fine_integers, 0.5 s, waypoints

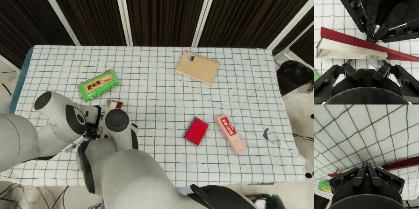R 465 179 30, 14 26 -96, -90 43 -1, 1. L 480 244 10, -1 -29 -96, -100 1 1, 85. Camera 278 -23 834, 37 1 -93, 4 -100 1
46512,17933,3009,-15401,24256,2180,120,47954,24421,1030,20568,-20654,2959,8492

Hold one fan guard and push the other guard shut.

46722,19599,2702,-15441,24404,2329,1,47981,24436,1068,20569,-20654,2960,8492
